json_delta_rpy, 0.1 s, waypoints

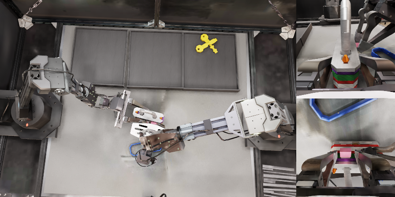R -29 -6 54, 35 -5 -93, 19 98 1, 33. L 11 29 42, -20 -96 -20, -98 21 0, 38. Camera -164 10 1061, 23 1 -97, 5 -100 0

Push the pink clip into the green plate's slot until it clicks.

{"right": {"position": {"x": 3.8, "y": -1.8, "z": -0.6}, "rotation": {"roll": -0.3, "pitch": -0.1, "yaw": -0.6}, "grip": 0.65}, "left": {"position": {"x": -1.8, "y": 2.0, "z": -2.7}, "rotation": {"roll": 0.7, "pitch": -0.2, "yaw": -0.8}, "grip": 0.00}}
